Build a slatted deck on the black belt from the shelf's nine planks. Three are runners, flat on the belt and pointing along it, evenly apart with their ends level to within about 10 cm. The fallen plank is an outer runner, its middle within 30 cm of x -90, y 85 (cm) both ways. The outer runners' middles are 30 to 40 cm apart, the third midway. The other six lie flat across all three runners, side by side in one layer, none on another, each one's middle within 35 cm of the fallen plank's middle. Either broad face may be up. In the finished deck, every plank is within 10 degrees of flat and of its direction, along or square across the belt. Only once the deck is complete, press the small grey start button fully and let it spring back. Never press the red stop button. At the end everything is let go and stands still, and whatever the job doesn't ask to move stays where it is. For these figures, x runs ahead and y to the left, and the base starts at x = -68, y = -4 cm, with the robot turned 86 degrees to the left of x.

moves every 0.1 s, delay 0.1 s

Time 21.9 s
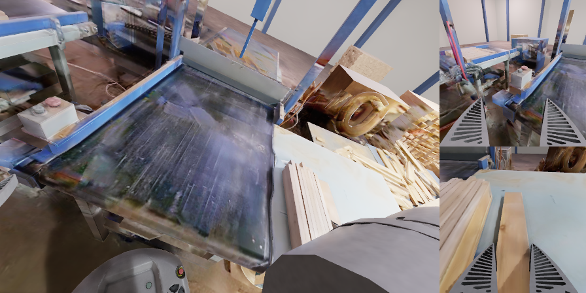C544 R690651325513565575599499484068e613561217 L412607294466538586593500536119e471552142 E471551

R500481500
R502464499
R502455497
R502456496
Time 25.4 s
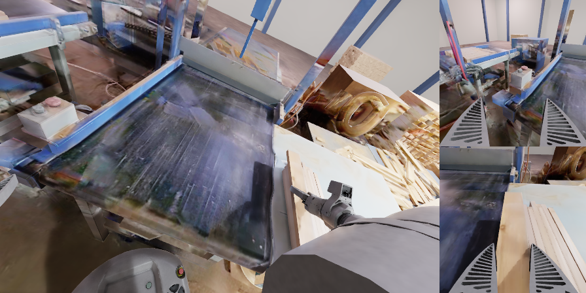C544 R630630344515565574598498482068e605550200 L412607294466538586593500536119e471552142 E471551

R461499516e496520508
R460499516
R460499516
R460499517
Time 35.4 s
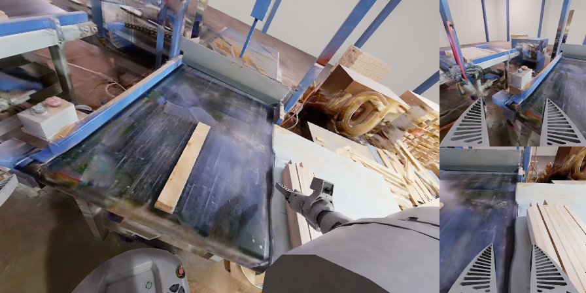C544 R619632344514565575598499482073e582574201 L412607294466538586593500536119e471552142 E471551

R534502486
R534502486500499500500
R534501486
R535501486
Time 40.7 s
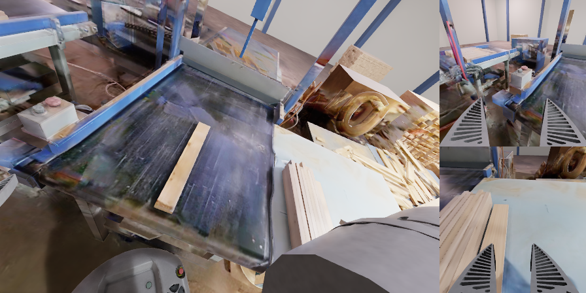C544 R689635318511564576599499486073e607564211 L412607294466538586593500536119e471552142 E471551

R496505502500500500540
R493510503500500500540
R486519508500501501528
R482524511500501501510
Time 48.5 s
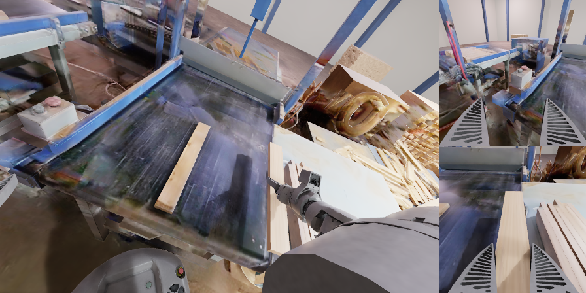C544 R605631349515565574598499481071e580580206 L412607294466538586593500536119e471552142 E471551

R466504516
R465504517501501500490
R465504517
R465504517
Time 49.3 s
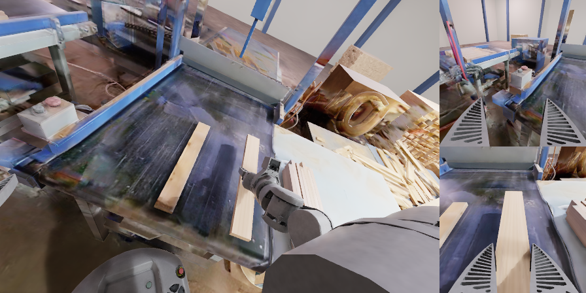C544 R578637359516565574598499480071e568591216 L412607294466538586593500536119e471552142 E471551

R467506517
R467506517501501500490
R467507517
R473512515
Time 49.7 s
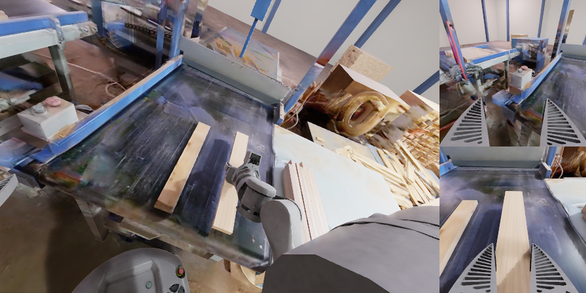C544 R564641364516565574598499479071e562594221 L412607294466538586593500536119e471552142 E471551

R481515512
R486514508e487502504
R491512506e489501502
R492512504
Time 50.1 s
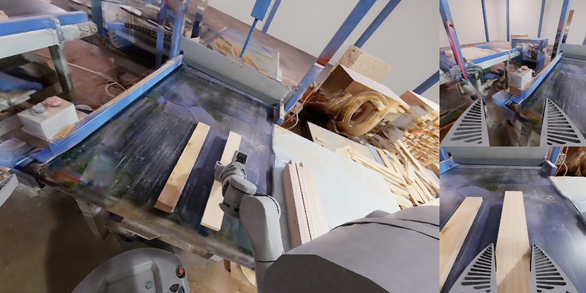C544 R558647367517565574598498479071e558596223 L412607294466538586593500536119e471552142 E471551

R495510504
R495508503
R495506503
R496504503
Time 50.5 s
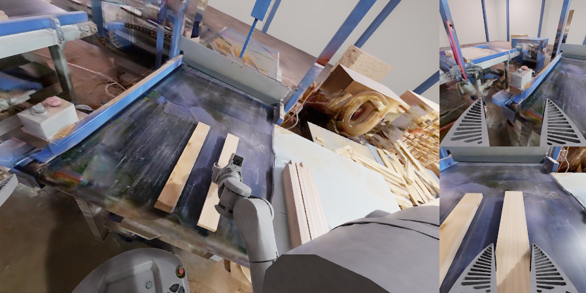C544 R557651367517565574598499478071e557596223 L412607294466538586593500536119e471552142 E471551

R496504502
R496504502
R497505502
R497505502
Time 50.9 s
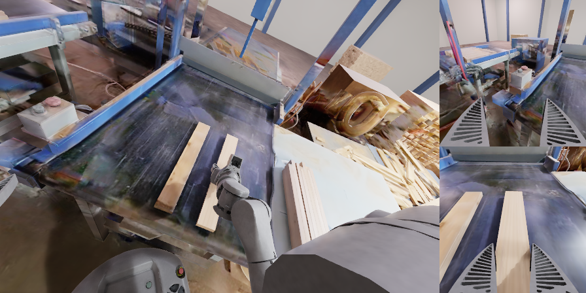C544 R556653368517565574598499478071e557596223 L412607294466538586593500536119e471552142 E471551

R497503501
R497501501
R497500501
R497500501
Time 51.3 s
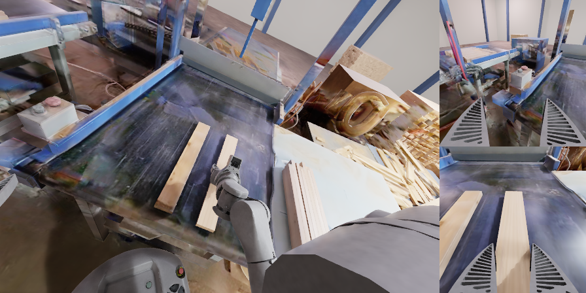C544 R556654368517565574598499478071e558596223 L412607294466538586593500536119e471552142 E471551

R497500501
R498500501
hold
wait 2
R499500500500500500514
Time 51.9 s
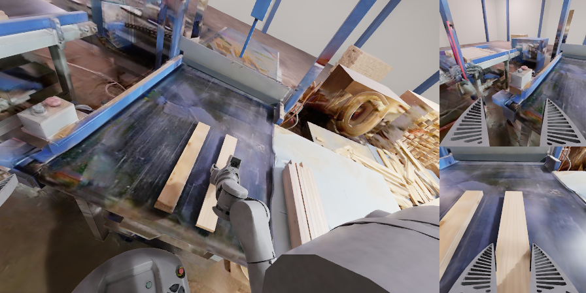C544 R556654368517565574598499479071e558596223 L412607294466538586593500536119e471552142 E471551

R499500500500500500507
R500500500500500500506
hold
hold
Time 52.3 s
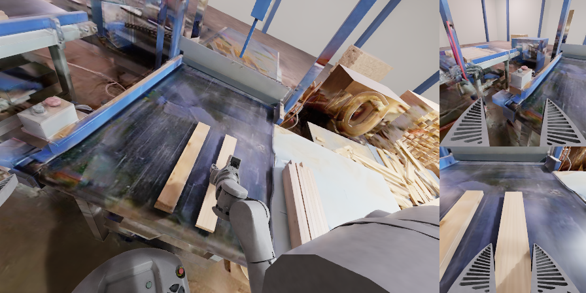C544 R556654368517565574598499479076e558596223 L412607294466538586593500536119e471552142 E471551

hold
R500486500
R500472500
R508464498
R514462495
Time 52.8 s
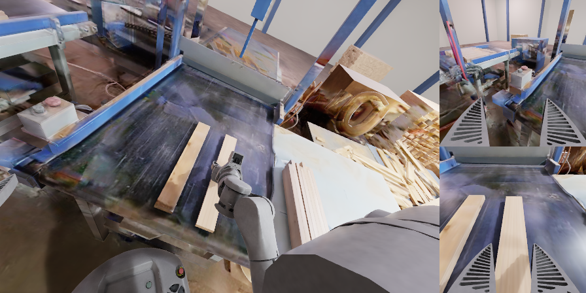C544 R556647368516565574598499479076e557596224 L412607294466538586593500536119e471552142 E471551

R523473490
R528485487
R531495483
R532497482499499500500
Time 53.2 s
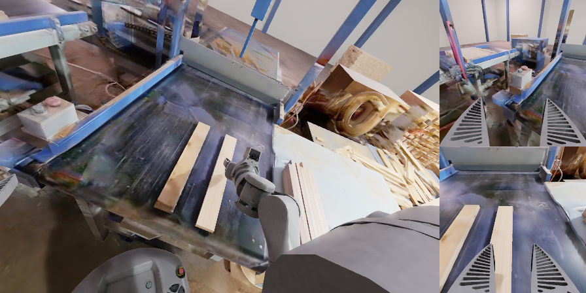C544 R566637365517564575598500479076e559595222 L412607294466538586593500536119e471552142 E471551

R532498481
R532497482
R532496482
R532496482499499500500e523484482
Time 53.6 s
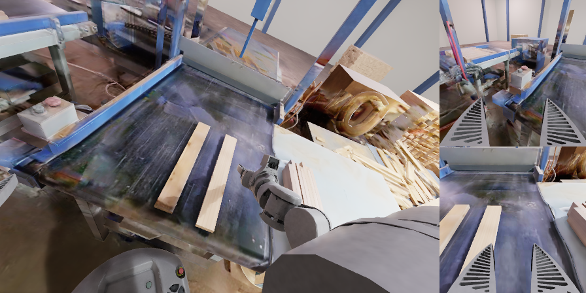C544 R579635359516564575598500480076e566591215 L412607294466538586593500536119e471552142 E471551

R532497482e524483482
R533497483
R532498482
R533499482
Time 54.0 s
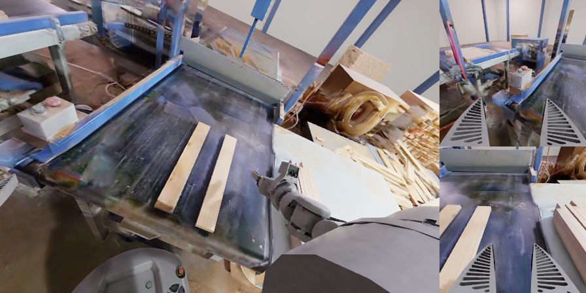C544 R593632353515564575598500481076e574584209 L412607294466538586593500536119e471552142 E471551

R534500482499499500500
R534500482e516478483
R534501481
R534502481
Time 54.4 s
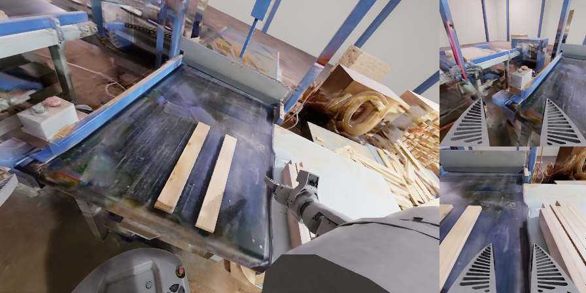C544 R606631348514564575598500482076e579577203 L412607294466538586593500536119e471552142 E471551

R534503482
R535503482
R535503482499499500500
R535503481
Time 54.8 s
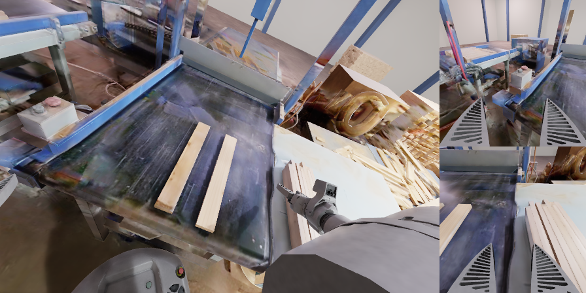C544 R619631342513564575598500483076e583571199 L412607294466538586593500536119e471552142 E471551

R535503482
R536502483
R536502483
R536502482
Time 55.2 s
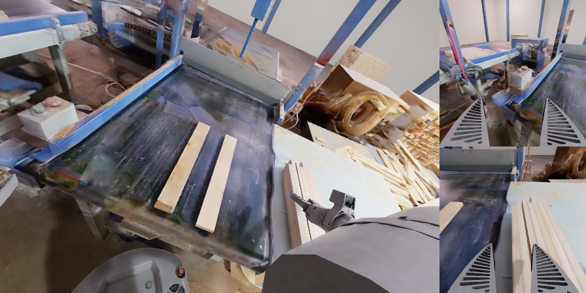C544 R633632336513565575599500483076e586566197 L412607294466538586593500536119e471552142 E471551

R536502483
R536502483499499499500
R536501483e513489500
R536501483
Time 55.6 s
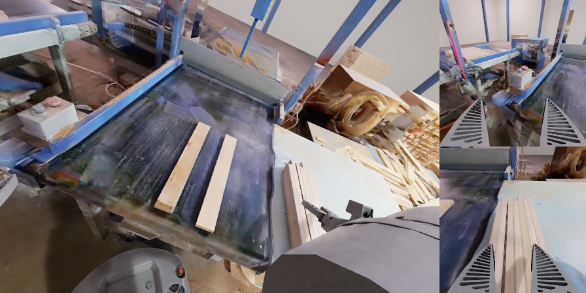C544 R647632330512565575599500484076e590563197 L412607294466538586593500536119e471552142 E471551

R535501484
R532501485
R523500490
R519499492
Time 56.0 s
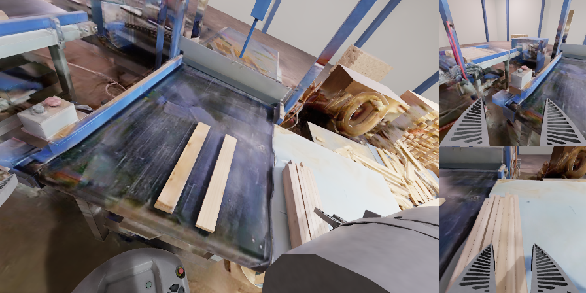C544 R659633325512565575599500484076e594561198 L412607294466538586593500536119e471552142 E471551

R518499492500499500500
R517500492
R514500493
R511499495
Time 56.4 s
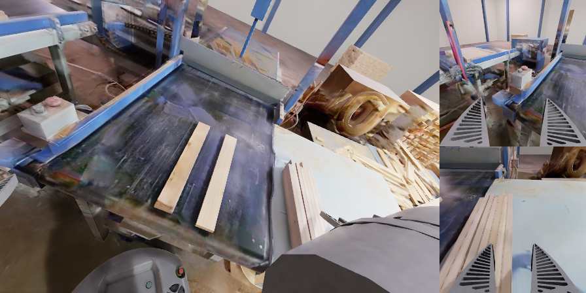C544 R665633322511565575599500485076e596560199 L412607294466538586593500536119e471552142 E471551

R510499496
R509499496
R508499496
R508499497
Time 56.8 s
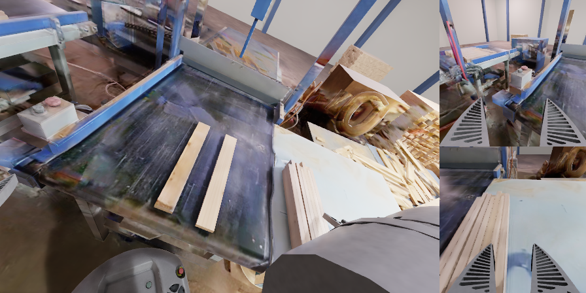C544 R668633321511565575599500485076e597560200 L412607294466538586593500536119e471552142 E471551

R508499497
R507498497
R505498498
R503499499
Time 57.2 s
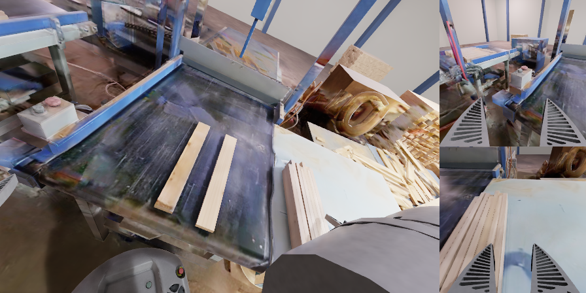C544 R670633320511565575599500485076e598560200 L412607294466538586593500536119e471552142 E471551

R502499499
R502499499
R502499499
R502499499
R501499499
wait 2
R501504501
R501508501
R499511496
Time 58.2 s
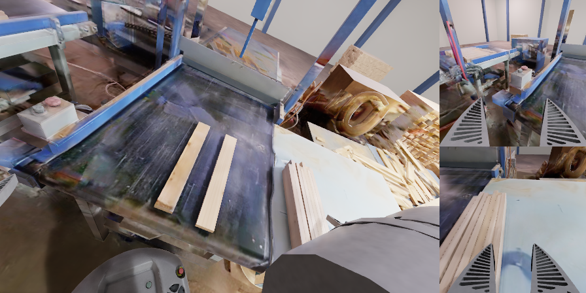C544 R671634319512565575599499485076e598560200 L412607294466538586593500536119e471552142 E471551

R497511491
R502508492
R506504496
R512505496
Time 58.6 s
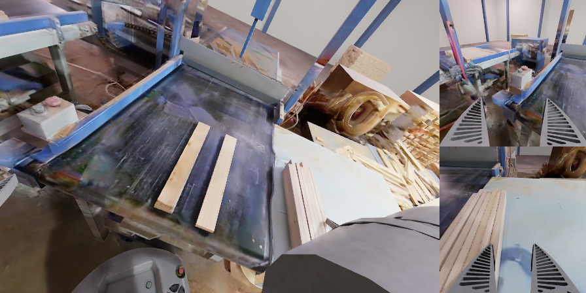C544 R672636317511564576599499486076e598561200 L412607294466538586593500536119e471552142 E471551

R517505495
R517506495
R513506497
R510505498
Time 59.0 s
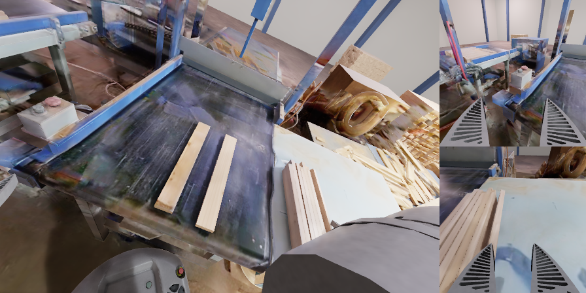C544 R678636316512564576599499485076e600561203 L412607294466538586593500536119e471552142 E471551

R504504499
R506498500
R510492501
R508494501
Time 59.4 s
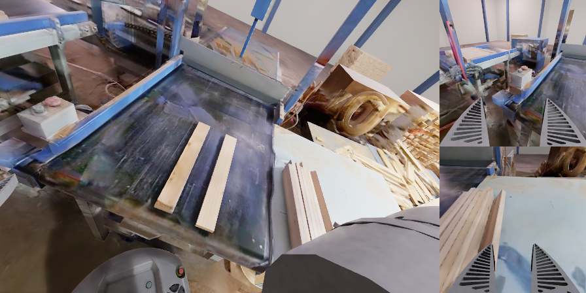C544 R682636315512565575599499485076e602561204 L412607294466538586593500536119e471552142 E471551

R502499500
hold
hold
R498503504500500500540
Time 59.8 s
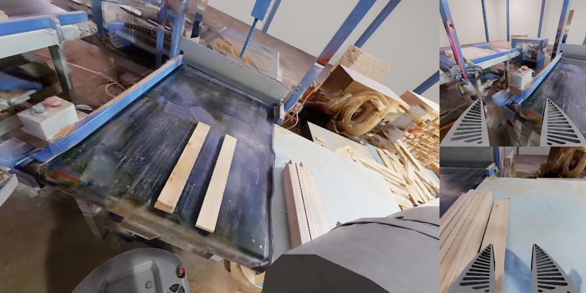C544 R683635315512565575599499485076e603561205 L412607294466538586593500536119e471552142 E471551

R497506508500500500540
R494512518500500500525
R490517527500500500507
R488519532
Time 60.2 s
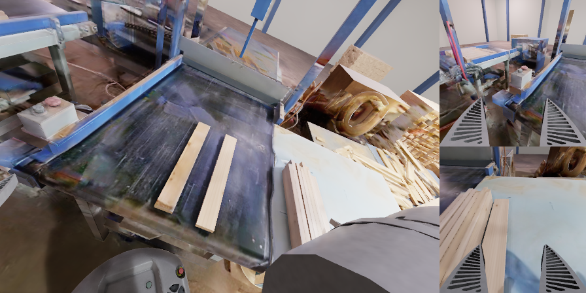C544 R682639320512565575599499485118e604563207 L412607294466538586593500536119e471552142 E471551

R489518531
R492512522
R496514511
R498518505
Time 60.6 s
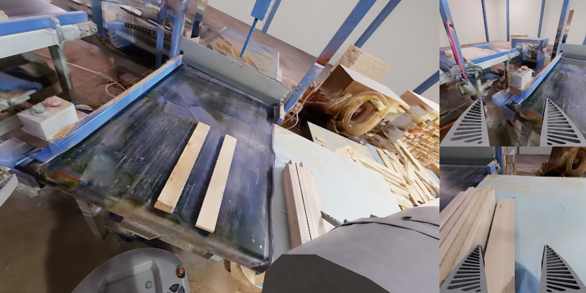C544 R678644328512565575599499485118e604567211 L412607294466538586593500536119e471552142 E471551

R499516505
R500510505
R500508504
R502505502
